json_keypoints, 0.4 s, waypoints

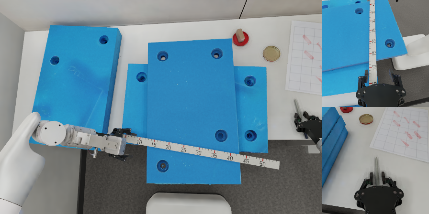R 588 -424 16, 73 13 -67, 17 -99 0, 25. L 480 184 165, -10 -62 -78, -99 15 0, 62. Camera 460 4 894, 19 11 -98, 0 -99 -11
{"right": {"points": [500.7, -438.9, 96.8, 584.5, -401.5, 16.3, 592.2, -445.9, 16.2]}, "left": {"points": [491.5, 259.3, 258.4, 439.6, 190.6, 165.3, 520.7, 178.2, 165.4]}}

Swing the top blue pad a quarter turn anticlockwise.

{"right": {"points": [499.8, -438.5, 148.3, 577.6, -380.6, 65.0, 597.8, -466.0, 71.0]}, "left": {"points": [467.5, 248.2, 264.8, 416.6, 186.5, 166.4, 497.9, 174.3, 166.3]}}
